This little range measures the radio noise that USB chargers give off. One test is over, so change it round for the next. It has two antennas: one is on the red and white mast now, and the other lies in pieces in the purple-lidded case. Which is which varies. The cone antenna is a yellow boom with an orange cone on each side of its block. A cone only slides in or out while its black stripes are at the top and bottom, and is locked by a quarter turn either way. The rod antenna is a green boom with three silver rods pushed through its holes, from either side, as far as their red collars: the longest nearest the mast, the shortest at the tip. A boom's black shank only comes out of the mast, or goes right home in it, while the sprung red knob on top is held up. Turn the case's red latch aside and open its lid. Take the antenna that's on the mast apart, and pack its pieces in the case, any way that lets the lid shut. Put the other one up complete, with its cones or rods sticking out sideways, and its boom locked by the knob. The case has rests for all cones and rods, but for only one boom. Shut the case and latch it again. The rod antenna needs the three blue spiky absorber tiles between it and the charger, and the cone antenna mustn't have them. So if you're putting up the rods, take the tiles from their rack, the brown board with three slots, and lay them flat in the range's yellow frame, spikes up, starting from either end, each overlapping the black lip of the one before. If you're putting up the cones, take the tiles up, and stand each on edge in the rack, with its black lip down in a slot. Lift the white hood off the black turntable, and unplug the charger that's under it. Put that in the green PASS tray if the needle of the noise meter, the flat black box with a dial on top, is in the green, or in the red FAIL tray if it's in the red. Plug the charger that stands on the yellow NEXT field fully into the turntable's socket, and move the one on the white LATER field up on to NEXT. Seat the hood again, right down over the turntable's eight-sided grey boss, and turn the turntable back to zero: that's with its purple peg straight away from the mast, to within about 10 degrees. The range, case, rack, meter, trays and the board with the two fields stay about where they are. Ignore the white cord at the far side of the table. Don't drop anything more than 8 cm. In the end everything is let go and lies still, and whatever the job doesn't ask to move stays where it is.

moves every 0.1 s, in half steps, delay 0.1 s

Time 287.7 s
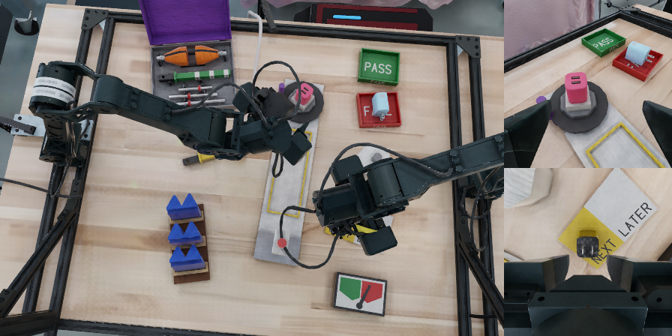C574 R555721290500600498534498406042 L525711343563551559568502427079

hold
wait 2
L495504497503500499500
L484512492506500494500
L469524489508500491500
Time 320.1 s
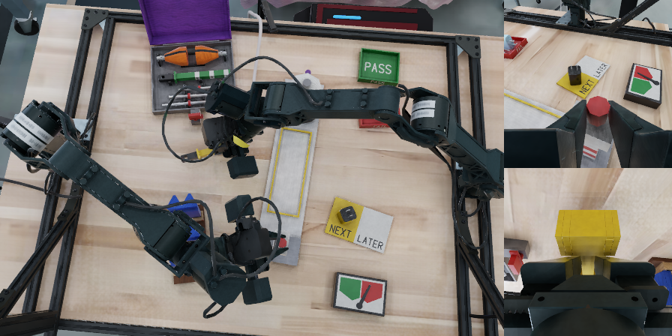C574 R482730327447583485527499404014 L518702272585550519521500402018

L500498500500500500493
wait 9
R503500499500498500490
R510498495501492498490
R521496485503482495490
R532492475504470493490
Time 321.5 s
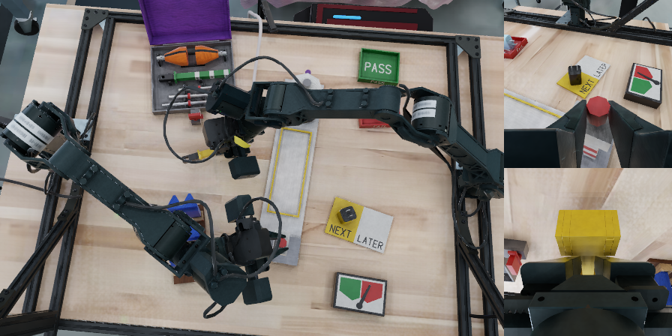C574 R483730326448584484528499404014 L518702272585550519521501402018

R542490469505462491490
R549484464504456493490
R555480459503452495490
R561480457500448496490
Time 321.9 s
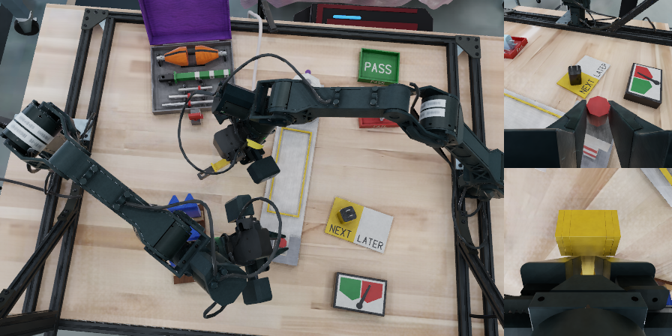C574 R490728320457587475551500414014 L518702272585550519521501402018

R566476456499446497490
R567470454498446499490
R568470457497448501490
R565468458495450501490
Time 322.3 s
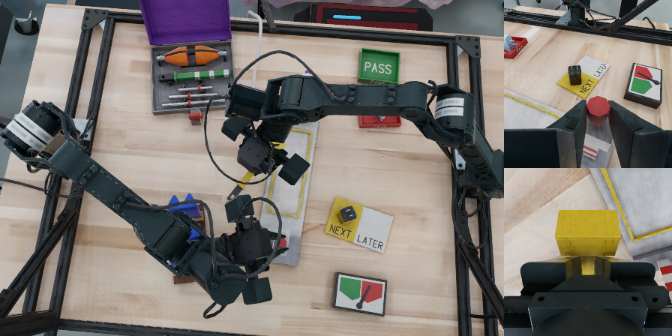C574 R503721310473587459581498442014 L518702272585550519521501402018

R561468460491454504490
R557468464490458505490
R552470468491464507490
R541474475492470505490
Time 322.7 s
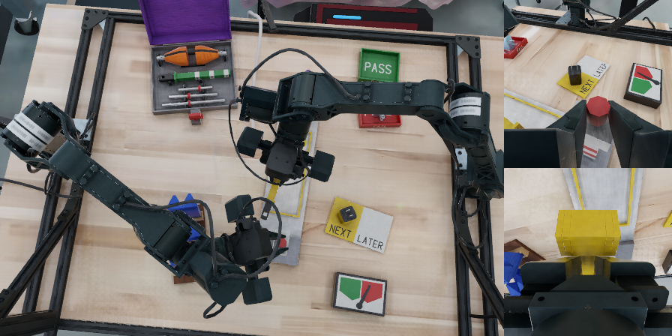C574 R515715302485584447595498470014 L518702272585550519521501402018

R530482481493478503490
R518488490496488502490
R508496495
hold
